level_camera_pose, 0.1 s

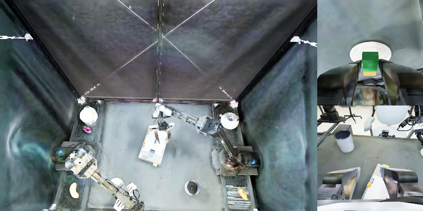R 51 1066 293, 13 53 -84, -99 3 -13, 40. L -200 1190 28, -37 89 25, -58 -1 -82, 24. Camera 1251, 2 89 45, 100 -2 0
R513766323513553416401503487040 L450797257463589525442499418024

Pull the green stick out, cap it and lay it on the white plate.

L446798255461589524446499416010
